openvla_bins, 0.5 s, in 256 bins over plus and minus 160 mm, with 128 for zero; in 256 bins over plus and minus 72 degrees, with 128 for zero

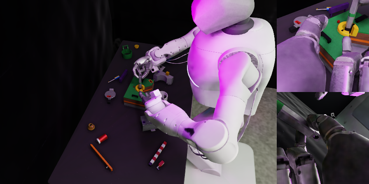R 10 -83 1223, -7 88 -47, 100 5 -5, 12, tips -45 -83 197, -43 -102 196, -28 -77 98, -6 -78 91, 12 -85 82. L 29 5 1150, -46 -68 57, 64 19 74, 38, tips -50 73 197, -48 120 197, -26 79 99, -6 81 93, 13 87 83. Camera 994, 0 -69 -72

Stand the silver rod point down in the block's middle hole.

128 133 132 128 128 128 0 128 128 128 128 128 128 128 128 128 128 128 128 128 128 128 128 128 128 128 128 128 108 128 128 128 128 128 128 128 128 128 128 128 128 128 128 128
